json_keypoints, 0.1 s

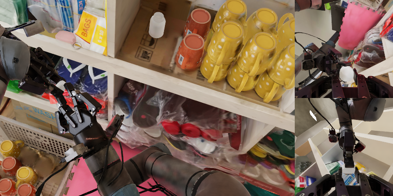R 401 158 137, 79 55 26, 25 -68 68, 36. L 406 170 149, -22 -73 -65, 94 1 -33, 37. Camera 8 -2 854, 48 -6 -88, 3 -100 8
{"right": {"points": [305.4, 92.1, 106.1, 393.6, 177.5, 117.5, 407.9, 138.9, 156.1]}, "left": {"points": [432.4, 257.5, 226.7, 433.5, 170.5, 139.3, 379.3, 169.7, 158.2]}}

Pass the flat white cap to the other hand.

{"right": {"points": [305.5, 92.1, 106.1, 397.4, 167.5, 127.5, 404.3, 149.0, 146.0]}, "left": {"points": [432.5, 257.5, 226.7, 416.0, 170.2, 145.4, 397.1, 169.9, 152.0]}}
